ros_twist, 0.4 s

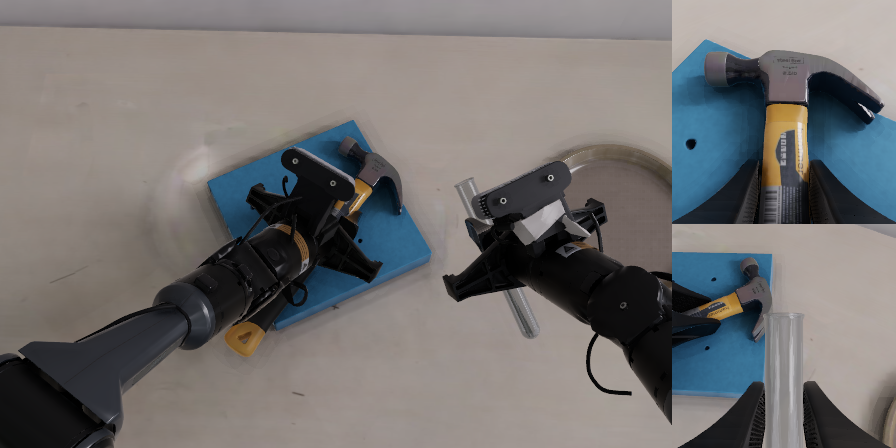R 401 -169 155, 62 36 -69, 49 -87 -1, 19. L 461 -25 42, 61 -42 -67, -57 -82 -1, 27. Camera 86 -24 886, 39 1 -92, 1 -100 0

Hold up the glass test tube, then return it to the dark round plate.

right_twist: {linear: {x: 0.000, y: 0.000, z: 0.000}, angular: {x: 0.00, y: 0.00, z: 0.00}}
right_gripper: {position: 0.008}
left_twist: {linear: {x: 0.001, y: -0.001, z: 0.007}, angular: {x: -0.01, y: -0.01, z: 0.00}}
left_gripper: {position: 0.042}
